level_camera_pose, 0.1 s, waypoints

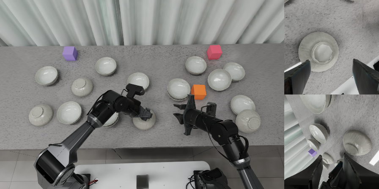R 146 675 262, -47 69 55, -1 62 -78, 31. L 3 733 269, 44 89 14, 83 -34 -43, 67. Camera 850, 0 90 44, 100 0 0
R537669315453569555499562422031 L501683317544589514583466457067

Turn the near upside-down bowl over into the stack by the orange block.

R537669315452569555499562421032 L503688320532592521579486440067
